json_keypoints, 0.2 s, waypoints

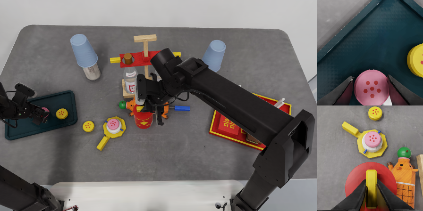R 289 17 164, -5 56 -83, 100 9 0, 12. L 345 421 22, 41 -21 -89, -48 -88 -2, 42. Camera -2 -12 747, 46 -3 -89, -1 -100 3
{"right": {"points": [295.1, -49.7, 263.4, 273.5, 15.9, 164.0, 305.2, 18.8, 164.1]}, "left": {"points": [295.5, 445.9, 128.2, 330.0, 393.6, 21.3, 359.8, 448.1, 22.3]}}

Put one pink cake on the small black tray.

{"right": {"points": [295.5, -49.7, 263.4, 279.6, 16.4, 164.0, 299.5, 18.2, 164.1]}, "left": {"points": [295.4, 444.5, 125.7, 339.4, 408.5, 19.6, 349.2, 425.9, 19.6]}}
